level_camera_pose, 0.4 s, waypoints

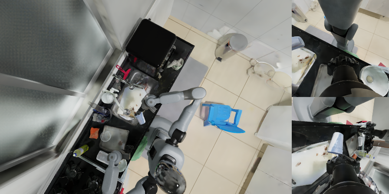R -95 1304 -69, -49 75 -44, -44 -65 -62, 6. L -131 1357 -387, 35 94 -1, -3 0 -100, 37. Camera 1572, 0 100 8, 100 0 0
R476826233451575456456435438006 L467839153535594499497500400037

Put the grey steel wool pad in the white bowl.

R467823216442568456494442419000 L458836141519597484520480404000
